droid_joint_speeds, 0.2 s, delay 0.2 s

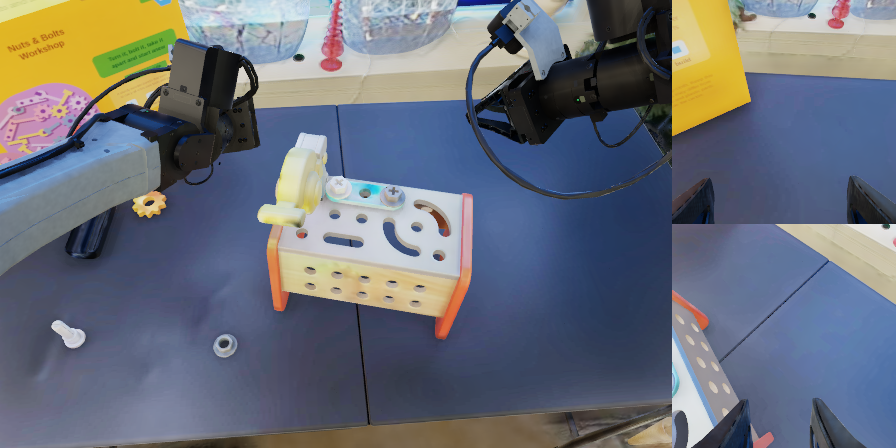R joints 26 97 91 -38 -11 -10, 409 -161 254, 55 49 -68, 66 -75 -1, 32. L joints -30 119 95 -16 -23 -21, 528 172 158, 80 -1 -60, 2 -100 4, 67. Camera 15 71 631, 55 -8 -83, -12 -99 1

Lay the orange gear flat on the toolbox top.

[0.00, 0.00, 0.00, 0.00, 0.00, 0.00, 0.67, 0.14, -0.12, -0.44, 0.25, 0.11, 0.06, 0.31]
